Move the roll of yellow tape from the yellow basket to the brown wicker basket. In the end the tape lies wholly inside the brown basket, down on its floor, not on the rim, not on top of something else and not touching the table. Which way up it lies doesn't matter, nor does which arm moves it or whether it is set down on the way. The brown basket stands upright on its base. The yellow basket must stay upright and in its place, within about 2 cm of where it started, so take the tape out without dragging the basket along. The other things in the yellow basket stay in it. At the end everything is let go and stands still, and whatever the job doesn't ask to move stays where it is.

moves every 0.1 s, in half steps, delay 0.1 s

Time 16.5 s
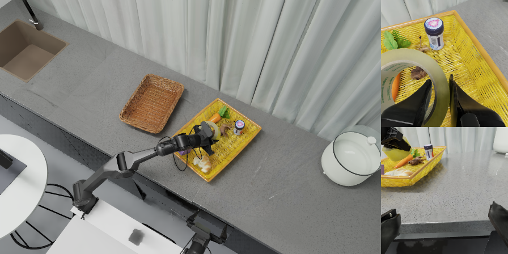C560 R524810321545520587588508453115 L529796404569560541543511410023

L502496500
hold
L500504500
L500504500
L500504500
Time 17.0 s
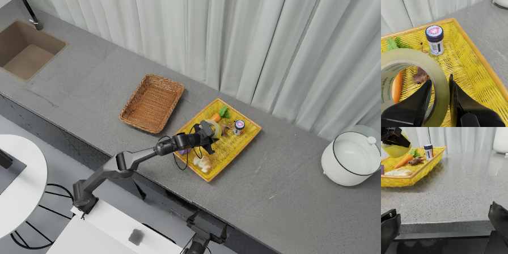C560 R524810321545520587588508453115 L529794404570558541543512410023

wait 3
L486496521498498502490
L472490544498494504490
L457484561498492504490
L444478578496490504490
L441476582496490504490
L458486555496492504490
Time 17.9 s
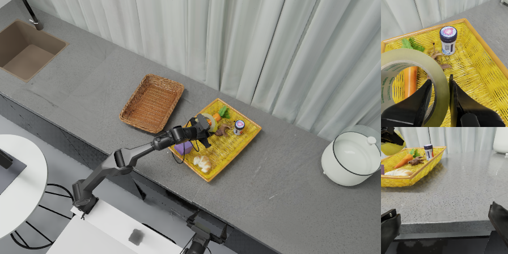C560 R524810321545520587588508453115 L524791413568559543545513412023

L456488547494494504490
L452486550494494504490
L446480554494494504490
L457486543494496504490
L450488546494494504490
